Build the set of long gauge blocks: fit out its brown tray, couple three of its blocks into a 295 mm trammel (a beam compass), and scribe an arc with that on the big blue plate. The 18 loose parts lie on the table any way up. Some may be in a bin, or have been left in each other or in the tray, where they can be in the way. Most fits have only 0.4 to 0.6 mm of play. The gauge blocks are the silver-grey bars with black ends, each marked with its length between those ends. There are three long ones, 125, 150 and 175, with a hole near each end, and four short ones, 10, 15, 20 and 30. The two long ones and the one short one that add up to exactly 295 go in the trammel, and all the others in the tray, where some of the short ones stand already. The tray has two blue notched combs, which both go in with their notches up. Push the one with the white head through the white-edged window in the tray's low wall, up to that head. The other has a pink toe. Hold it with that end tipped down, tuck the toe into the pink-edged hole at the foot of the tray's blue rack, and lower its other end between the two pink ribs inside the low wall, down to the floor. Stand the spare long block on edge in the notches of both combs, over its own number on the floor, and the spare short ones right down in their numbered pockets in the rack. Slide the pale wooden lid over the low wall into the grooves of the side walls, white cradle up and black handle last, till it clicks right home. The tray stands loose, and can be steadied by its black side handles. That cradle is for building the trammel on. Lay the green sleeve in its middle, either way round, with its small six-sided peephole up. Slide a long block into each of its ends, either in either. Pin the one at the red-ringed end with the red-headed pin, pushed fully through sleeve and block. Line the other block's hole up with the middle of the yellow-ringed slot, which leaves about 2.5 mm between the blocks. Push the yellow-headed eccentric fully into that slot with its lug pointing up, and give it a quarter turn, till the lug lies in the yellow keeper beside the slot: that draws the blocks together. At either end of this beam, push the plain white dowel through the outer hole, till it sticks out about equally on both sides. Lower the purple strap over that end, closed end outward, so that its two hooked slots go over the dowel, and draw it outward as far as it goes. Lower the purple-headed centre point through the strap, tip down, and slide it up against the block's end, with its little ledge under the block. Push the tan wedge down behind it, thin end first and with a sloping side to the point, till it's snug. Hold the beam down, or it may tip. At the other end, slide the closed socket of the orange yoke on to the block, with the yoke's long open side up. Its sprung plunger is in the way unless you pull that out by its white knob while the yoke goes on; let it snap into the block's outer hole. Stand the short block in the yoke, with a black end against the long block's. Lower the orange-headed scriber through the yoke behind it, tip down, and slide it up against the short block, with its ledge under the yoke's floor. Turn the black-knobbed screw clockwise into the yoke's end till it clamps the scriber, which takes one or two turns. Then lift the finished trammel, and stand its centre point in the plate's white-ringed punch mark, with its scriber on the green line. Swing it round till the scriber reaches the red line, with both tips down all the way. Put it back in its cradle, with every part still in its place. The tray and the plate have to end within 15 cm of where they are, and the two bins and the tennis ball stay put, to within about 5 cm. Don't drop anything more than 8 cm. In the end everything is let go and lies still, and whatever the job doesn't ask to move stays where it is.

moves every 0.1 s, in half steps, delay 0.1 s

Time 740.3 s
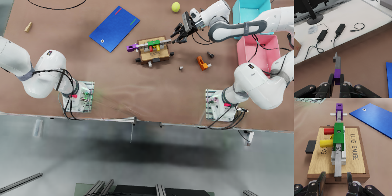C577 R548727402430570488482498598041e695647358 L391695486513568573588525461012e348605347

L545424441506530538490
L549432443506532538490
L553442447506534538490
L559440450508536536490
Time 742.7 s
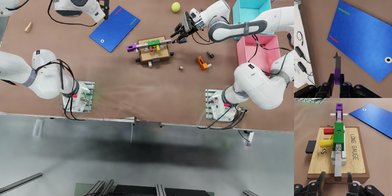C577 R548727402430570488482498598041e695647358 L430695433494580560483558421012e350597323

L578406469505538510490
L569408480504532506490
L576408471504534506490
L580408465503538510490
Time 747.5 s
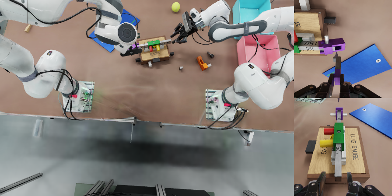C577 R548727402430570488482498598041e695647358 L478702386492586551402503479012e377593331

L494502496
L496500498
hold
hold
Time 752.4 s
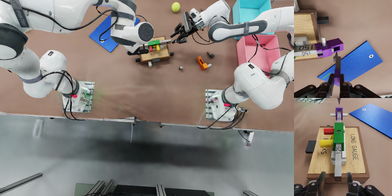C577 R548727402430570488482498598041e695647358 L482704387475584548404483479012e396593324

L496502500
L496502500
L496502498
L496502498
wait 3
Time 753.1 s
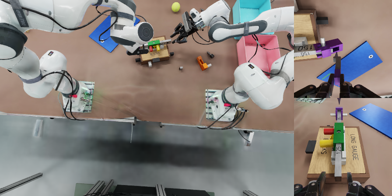C577 R548727402430570488482498598041e695647358 L481704387475584548404483478012e395593324

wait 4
L500506502
L500514502
L498520502
L500524502500502500490
L502524504
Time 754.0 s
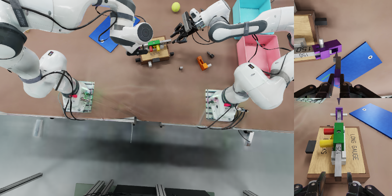C577 R548727402430570488482498598041e695647358 L480705387474584547404483479012e395593324

L504524506
L506522508
L506522508
L506522508
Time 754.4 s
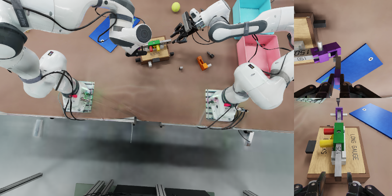C577 R548727402430570488482498598041e695647358 L480707386475585547404483480012e395593324

L507524510
L507522510
L505518510
L503516510
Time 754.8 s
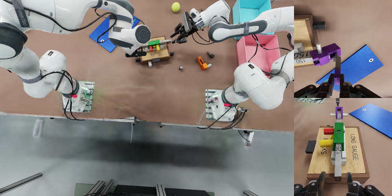C577 R548727402430570488482498598041e695647358 L479709386475585546404483480012e395593324

L503514510
L501512510
L499512510
L499510510
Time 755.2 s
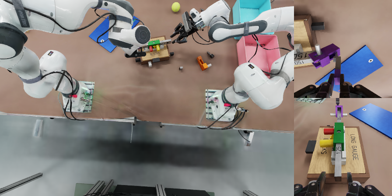C577 R548727402430570488482498598041e695647358 L479710385475585546404482480012e395593324

L497508510
L497506510
L496506508
L498504508506498498490
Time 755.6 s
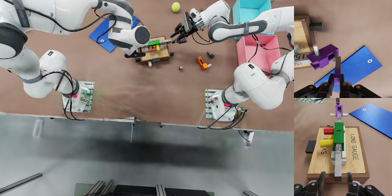C577 R548727402430570488482498598041e695647358 L477710385474585546404481480012e395593324

L501502510506500498490
L503500510506500498490
L503500510506500498490
L503500510506500498490
L503500510
L502500508
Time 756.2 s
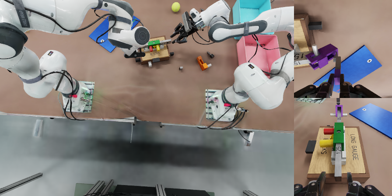C577 R548727402430570488482498598041e695647358 L477711386474585547404482479012e395593324

L504502504
L504502502
L504502502
L504500502
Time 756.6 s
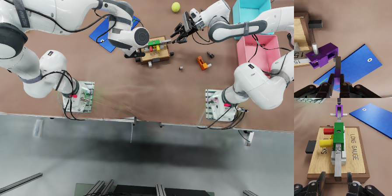C577 R548727402430570488482499598041e695647358 L477711386474584548404482479012e395593324

L504500502
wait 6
R516484503 L502496498
R532468506 L502490498
R549452509 L502484498
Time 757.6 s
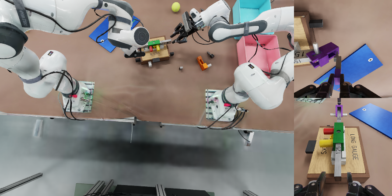C577 R549726402430570488482498598041e695647357 L477711387475584548404483479012e395593324

R558440507500500498500 L502478498
R544452499 L500466498
R525468490 L498454498
R509484485498494504500 L491444488500498500490
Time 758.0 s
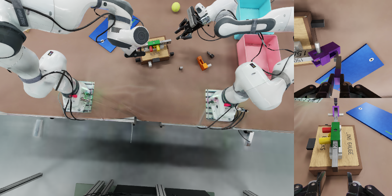C577 R556720405431572491484498599041e699645352 L478709387476585548403484480012e393593325

R499492484498494504500 L483434479
R497492486498494504500 L467444454502498500490
R497492490 L454456431504498496490
R500492494 L452472431
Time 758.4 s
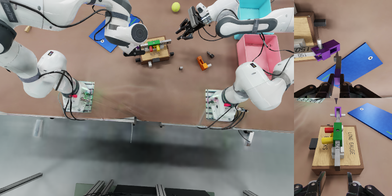C577 R556720404431572489483498598041e700645351 L478703384478585548403487480012e387593327

R500494498 L441486421502500496490
R502494498 L435492420502500496490
R502496500 L438492428502500496490e412514541
L435490424504500494490e411520545
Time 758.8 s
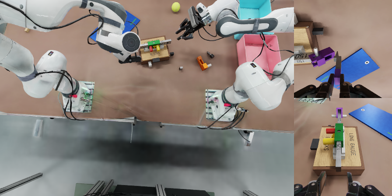C577 R556719403431572489482498598041e701645351 L473701373483585550402492480012e376593331

L437488426504500494490
R498498498 L440488429504500496490
R496498498 L451488453
R496498498 L456488463504498500490e452520537
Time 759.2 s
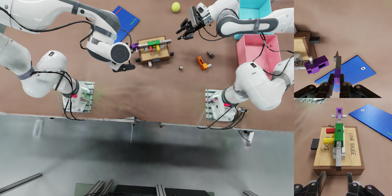C577 R557719403431571488482498598041e701645350 L468702362487586550402497480012e367595336

L460488472e462520536
L462488472504498502490
L464490474504500502490
L467490480
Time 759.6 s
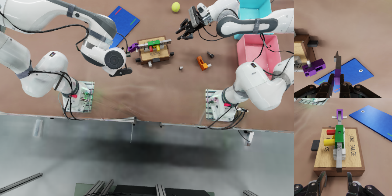C577 R556718403430571488482499598041e701646351 L465701357489586551402499480012e362597340

L467490484504498502490
L467488486e478518531
L469486488e480518533
L469486486504500502490
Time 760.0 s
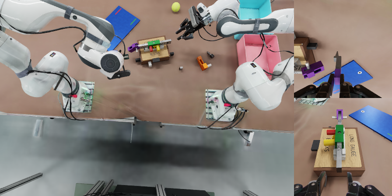C577 R556718403430571488482499598041e701646351 L463702354490586551402501480012e360598342

L473488492
L476490497
L476490503504498506490
L478490507504498506490
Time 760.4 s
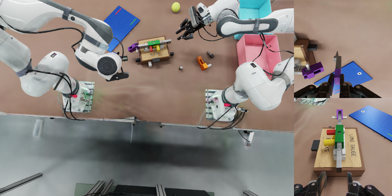C577 R556718403430571488482499598041e701646351 L462701351492586551402503480012e359600345

L480490507504498506490
L480490507504498506490
L484490505504498506490
L490492503
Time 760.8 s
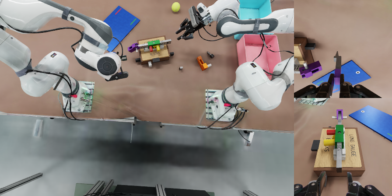C577 R556718403430571488482499598041e701646351 L460701352490585552402501479012e358600345

L496494500e498504508
L500496500e500502506
hold
hold
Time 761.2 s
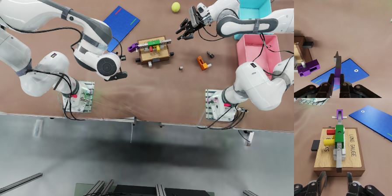C577 R556718403430571488482499598041e701646351 L459700352489584553402500479012e358601346

hold
hold
hold
hold
R505496510502502498500e498492498
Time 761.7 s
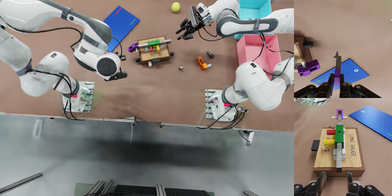C577 R556718403430571488482499598041e701646351 L459700352489584553402500479012e358601346

R518480535506506496500e497474488
R538452570513512489500e494448474
R567418610519520483500e489414457
R591380641525526476500e478380435
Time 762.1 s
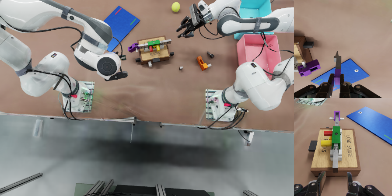C577 R557715407430571492483495598041e701644349 L459700352489584552402500479012e358601347

R603344652528532470500e459348416
R601312644532534464500e434324402
R582288625534534460500e401310392
R550278595534532458500e369306388
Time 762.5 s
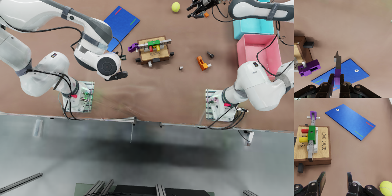C577 R570690428437577512495480598041e699629339 L459700352489584552402500479012e358601347

R508282564531530456500e333314388
R458306531527526454500e301330394
R408346501523522453500e274354405
R360398478515516453500e253384423
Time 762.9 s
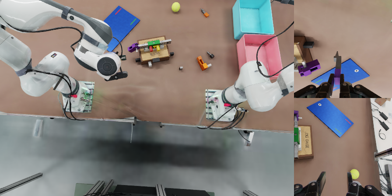C577 R570655434452582531500464593041e681606324 L459700352489584552402500479012e358601347

R323460460507510455500e240416445
R301524450497504458500e236450470
R290582442488502461500e243484493
R294630436478498465500e259512518
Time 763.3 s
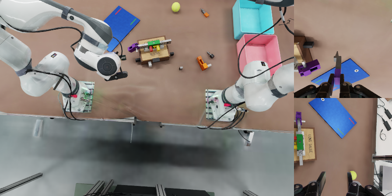C577 R543648421471589535491461592041e650593315 L459700352489584552402500479012e358601347

R305658429470498472500e282536537
R325670424465496478500e311552551
R351662425461498484500e341560556
R375642427461500488500e373562556
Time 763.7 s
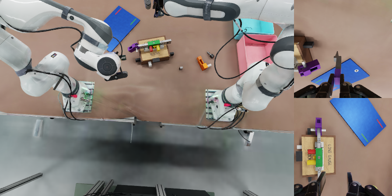C577 R514675404486597519481478596041e619596317 L459700352489584552402500479012e358601347

R400614438464502494500e401558554
R423580454470502498500e429550546
R446544475478504501500e454536535
R466508498488506503500e475522522
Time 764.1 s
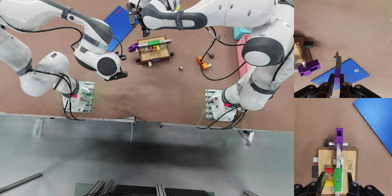C577 R500697391493600502477497597041e604604323 L459700352489584552402500479012e358601347

R479486509494506504500
R485474515496506506500
R487474515496506506500
R489476515496506506500
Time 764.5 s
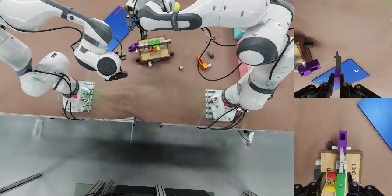C577 R498700390494600499477499597041e602606325 L459700352489584552402500479012e358601347

R489480513496506506500
R491482513496506506500
R494490508
R496496504
